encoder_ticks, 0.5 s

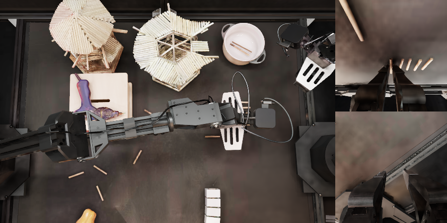R joints -64 -17 42 -1 65 -23, 215 -370 106, -2 -2 -100, 76 -65 -1, 25. L joints 9 62 -55 -6 52 13, 98 -225 16, 0 -55 -84, 100 -1 0, 3. Camera -2 -3 871, 16 -1 -99, -1 -100 1
1324,1853,2529,2034,2784,1782,25,2148,2758,1417,1984,2638,2198,3

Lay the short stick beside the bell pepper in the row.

1324,1853,2529,2034,2784,1782,26,2149,2752,1431,1981,2627,2202,18
